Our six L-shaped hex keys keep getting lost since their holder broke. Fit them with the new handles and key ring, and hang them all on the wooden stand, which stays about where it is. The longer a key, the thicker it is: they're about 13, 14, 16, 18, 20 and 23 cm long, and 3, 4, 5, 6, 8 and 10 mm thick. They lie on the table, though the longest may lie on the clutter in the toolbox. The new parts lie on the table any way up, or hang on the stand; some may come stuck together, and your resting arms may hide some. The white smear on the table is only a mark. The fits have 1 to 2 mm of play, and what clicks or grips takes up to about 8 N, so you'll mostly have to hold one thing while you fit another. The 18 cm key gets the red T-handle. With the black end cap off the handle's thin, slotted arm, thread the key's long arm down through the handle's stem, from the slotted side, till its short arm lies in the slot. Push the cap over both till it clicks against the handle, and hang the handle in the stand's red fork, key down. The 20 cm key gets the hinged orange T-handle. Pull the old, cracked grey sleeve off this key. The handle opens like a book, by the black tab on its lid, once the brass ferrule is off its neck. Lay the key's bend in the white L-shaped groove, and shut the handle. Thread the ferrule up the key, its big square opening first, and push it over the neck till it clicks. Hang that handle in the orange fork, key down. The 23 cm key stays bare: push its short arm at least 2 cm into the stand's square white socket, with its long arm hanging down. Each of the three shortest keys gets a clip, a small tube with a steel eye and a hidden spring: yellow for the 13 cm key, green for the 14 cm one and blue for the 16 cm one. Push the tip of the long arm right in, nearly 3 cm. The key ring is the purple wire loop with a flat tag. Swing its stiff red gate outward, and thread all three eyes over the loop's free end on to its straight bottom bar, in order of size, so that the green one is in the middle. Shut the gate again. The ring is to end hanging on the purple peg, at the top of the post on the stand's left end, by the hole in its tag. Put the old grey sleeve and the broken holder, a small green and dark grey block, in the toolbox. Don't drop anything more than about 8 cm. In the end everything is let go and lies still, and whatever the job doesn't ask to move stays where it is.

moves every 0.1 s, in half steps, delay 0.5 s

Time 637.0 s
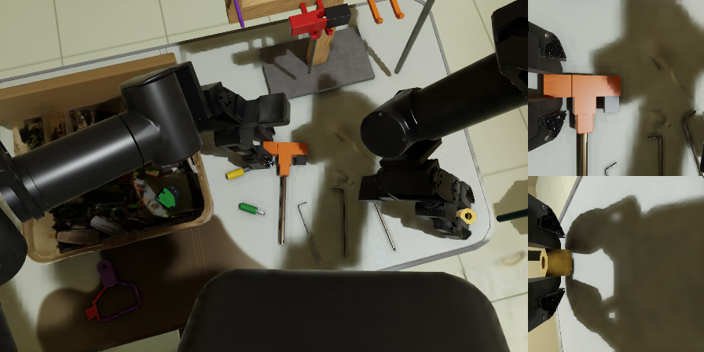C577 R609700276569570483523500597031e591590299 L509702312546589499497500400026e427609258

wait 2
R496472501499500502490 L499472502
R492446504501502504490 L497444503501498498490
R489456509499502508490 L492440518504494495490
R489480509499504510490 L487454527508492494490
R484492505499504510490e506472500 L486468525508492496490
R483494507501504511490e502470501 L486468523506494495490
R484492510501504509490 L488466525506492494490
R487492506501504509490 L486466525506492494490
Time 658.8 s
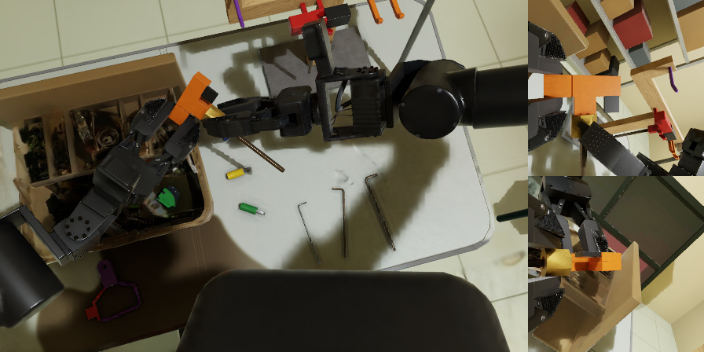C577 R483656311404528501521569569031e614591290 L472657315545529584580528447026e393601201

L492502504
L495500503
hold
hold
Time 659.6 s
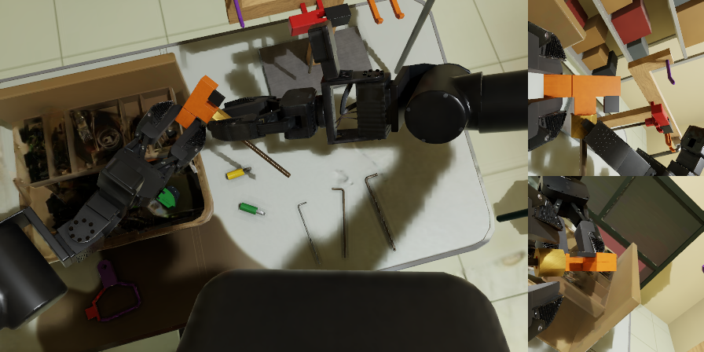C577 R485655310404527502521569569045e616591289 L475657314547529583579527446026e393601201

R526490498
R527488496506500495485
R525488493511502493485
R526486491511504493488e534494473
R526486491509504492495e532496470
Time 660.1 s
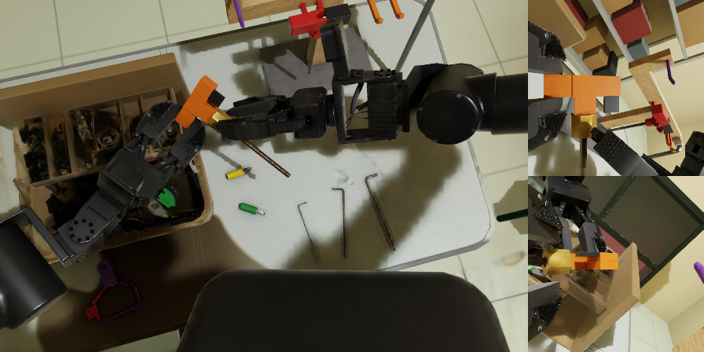C577 R489654310404527503522569569045e620589286 L474657314547529583579527446026e393601201

R521484492508504494500
R518488497513504494500 L496490507502498507490
R516492501516504490500 L494482513506496514490
R518496504514506490500 L495472517510498516490
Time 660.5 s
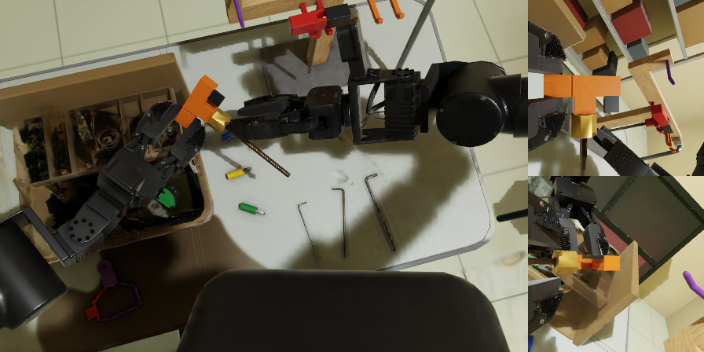C577 R495652310405530506525565572034e625587283 L474657314547529583579527446026e393601201

R516496503514506490500 L497474516508498515490
R514504509516506488500 L498476518507498517490
R512510516516506488500 L503478518509498518490
R512514521516506488500 L505478518509498518490
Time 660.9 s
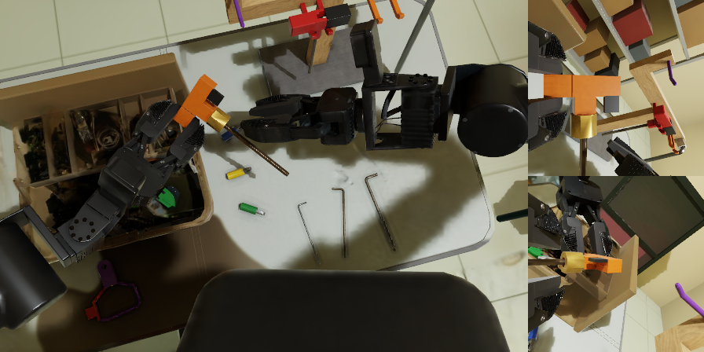C577 R499650309407535512531557576031e630586278 L474656315545530584579530447026e393601202

R508510515513504492500 L506484513506498513490
R511510512514506490500 L510488514508498513490
R515514513517508486500 L514496515509498518490
R517516512519508487500 L518496516510498520490
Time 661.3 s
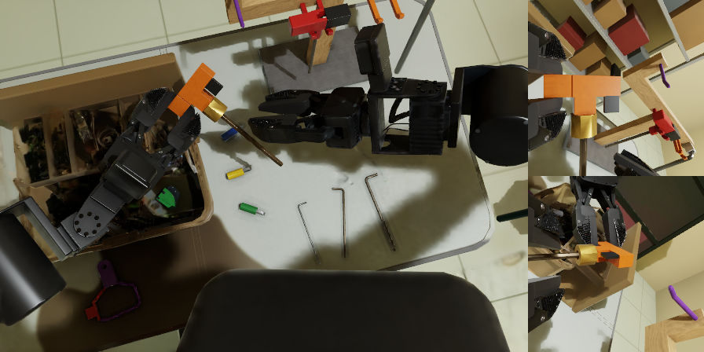C577 R503651311411541520539545580031e633585275 L472652318539531587576543450026e393600203

R511512506511504493500 L514498509506500513490
R508514507508502494500 L517502507503500509490
R510516516513504492500 L517506512504498514490
R510520520514506490500 L524504512508498515490
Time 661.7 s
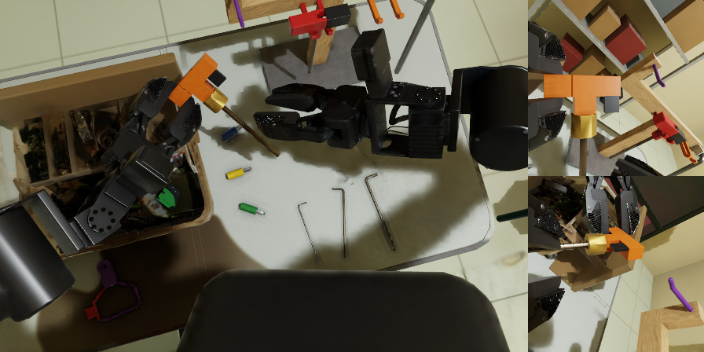C577 R505654315416545530546532583031e633585275 L473650321534530589571554455026e394601206

R511520518514506490500 L524502512508500515490
R506514513509504492500e498512499 L517504505504500508490
R505514512506504494500e497514501 L518502508505500506490e514526515
R503514522508504494500 L522508511505498510490e521532521
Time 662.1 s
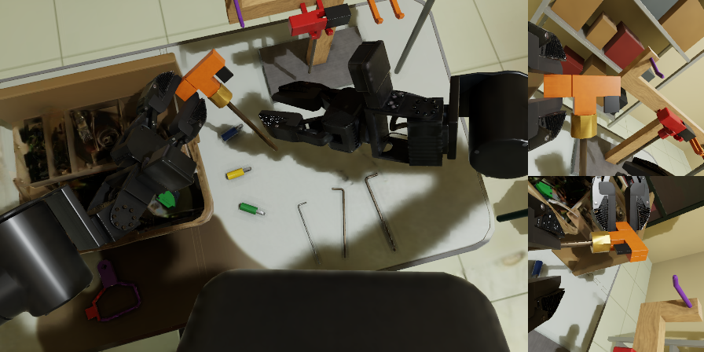C577 R508656318420547537551520584031e633585275 L475650324529530591566563458026e395605211

R505518525509504492500 L525510512505498510490
R505520525511504493500 L525506512505500510490
R503518522511504493500 L524508512503500509490
R504520520509504492500 L522506511503498509490
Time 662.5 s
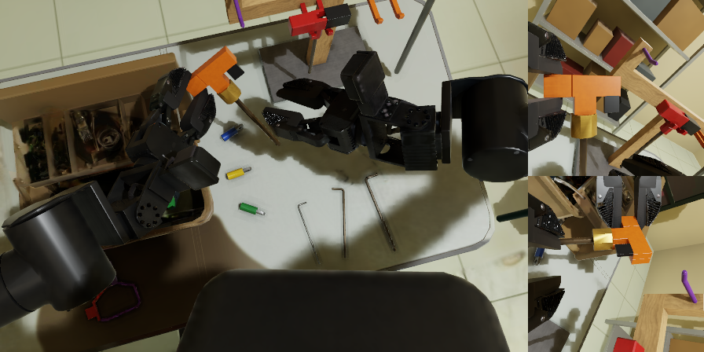C577 R510659321424549544555510583031e632587276 L478650326526528592561570462026e398609216

R502512513506502495500 L515504507504498508490
R503508505 L515504507503500505490
R502504501 L515506507503500505490
L518504508503500505490
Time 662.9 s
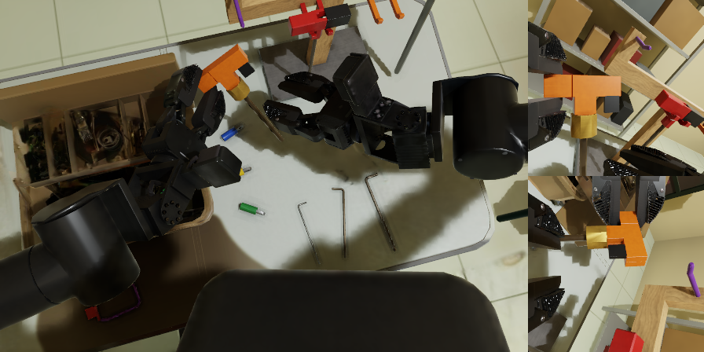C577 R510662326428549550558501582031e630589278 L482651328523527594556575465026e402614221

L517504507503500505490
L514504509503500505490
L513504506503500505490
L511502506503498505490
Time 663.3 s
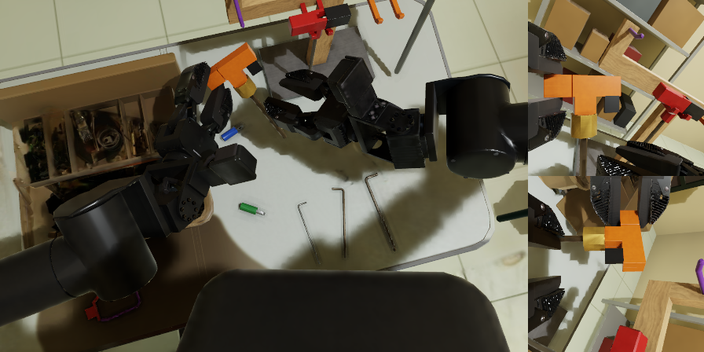C577 R511664328430549552559497581031e628589279 L485652330521526594552578467026e405617226

L511502506
L511504506503500503490
L509504505
L510504503501500504490
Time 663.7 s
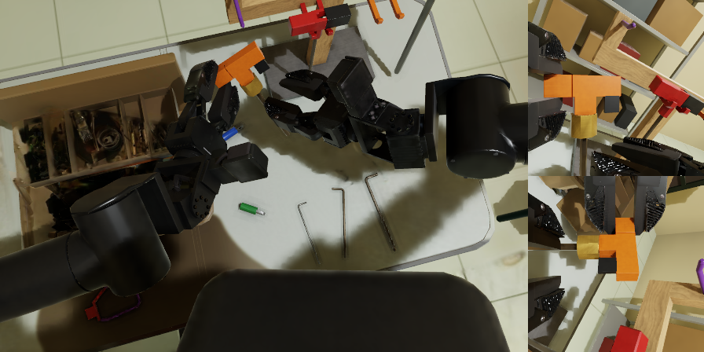C577 R511664328430549552559497581031e628589279 L488653331520526595550581468026e408619229

L511502506
L511500506503500503490
L509502505
L510504503503500505490
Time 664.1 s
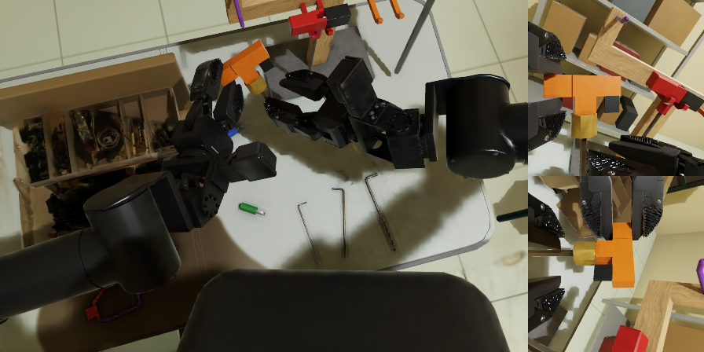C577 R511664328430549552559497581031e628589279 L490654332518525595548582469026e410620231

L509504505
L511502506503500503490
L507500504
L504500501
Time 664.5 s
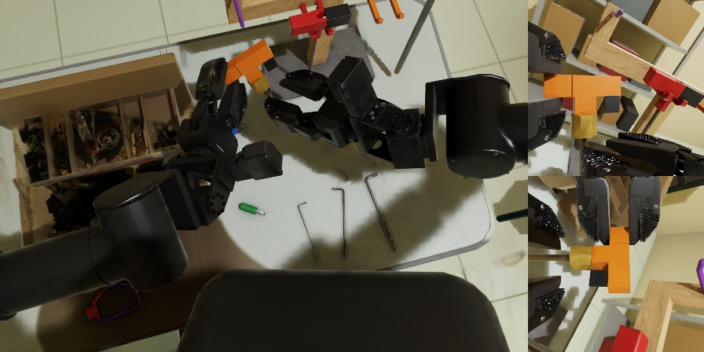C577 R511664328430549552559497581031e628589279 L491654333518525595547583470026e412621233

hold
hold
hold
hold
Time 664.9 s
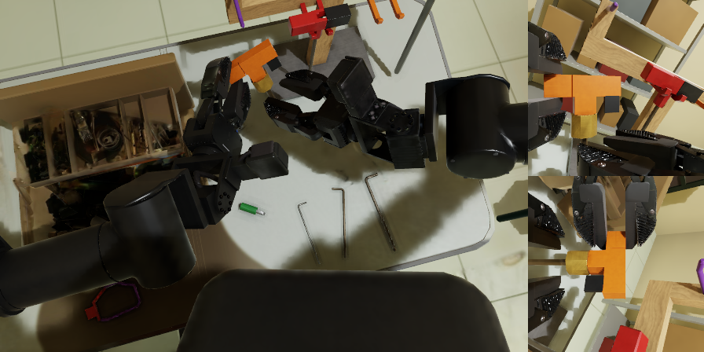C577 R511664328430549552559497581031e628589279 L493655334517524596545585471026e413622234

R494512505496502499500
R491522508495504496500
R491522510495504496500
R494516506
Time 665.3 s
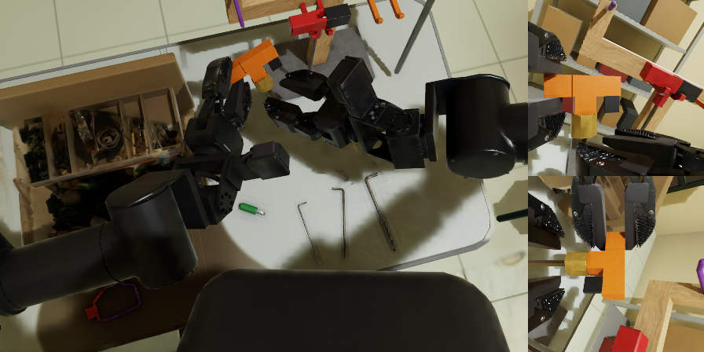C577 R511664328430549552559497581031e628590280 L493655334517523596545585471026e414622235

R493510508
R493506508
R491504508
R492504506
R491504508
